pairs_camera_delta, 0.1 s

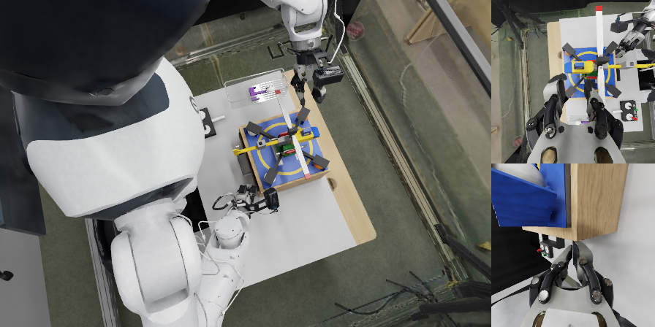R 13 81 990, 24 -54 81, 21 84 50, 0. L 190 -185 809, 19 85 50, -97 25 -6, 33. Camera 1072, 0 -27 -96

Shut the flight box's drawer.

R: position x=-5 y=+6 z=-6 rotation rx=+0.1 ry=+0.6 rz=+0.0 grip=+13 | L: position x=+0 y=+0 z=+0 rotation rx=+0.1 ry=+0.0 rz=+0.0 grip=-1
